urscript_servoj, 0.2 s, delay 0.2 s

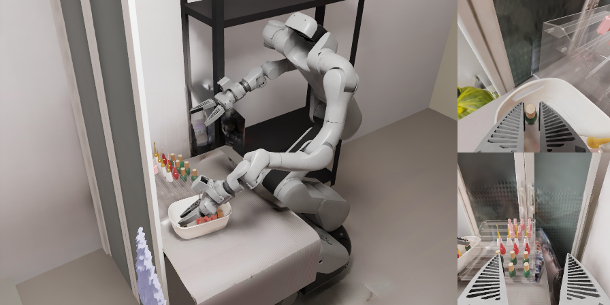R joints -127 4 7 -164 6 -17 5, 344 -264 223, 94 -2 -35, -3 -100 -2, 119. L joints 33 13 7 -95 24 54 -57, 653 124 68, 54 -46 -70, -65 -76 0, 28. Camera 1243 1311 1272, -46 -69 -56, -83 56 0
servoj([-2.2224, 0.0734, 0.1276, -2.8577, 0.1008, -0.2944, 0.0837]) # right
rq_move(2) # right
servoj([0.5703, 0.2214, 0.1252, -1.6635, 0.4212, 0.9469, -1.0001]) # left
rq_move(195) # left

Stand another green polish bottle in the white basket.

servoj([0.5697, 0.2328, 0.1311, -1.6635, 0.4063, 0.9480, -0.9907]) # left
rq_move(193) # left
